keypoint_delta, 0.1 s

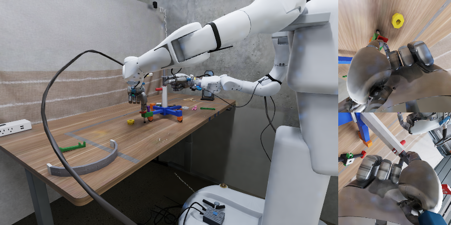R -27 118 1069, -86 29 -42, 43 -2 -90, 14, tips -46 -150 231, -44 -171 231, -20 -142 134, 1 -143 131, 21 -149 123. L -138 260 968, -1 100 2, -47 -2 88, 0, tips -57 161 212, -58 167 214, -32 149 122, -11 151 120, 9 157 112. Camera 329, 0 27 96, 100 0 0

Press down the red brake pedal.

R500500500506500487494501513t500500500i500500500 L501502500500500499500500499t500499500i500500500
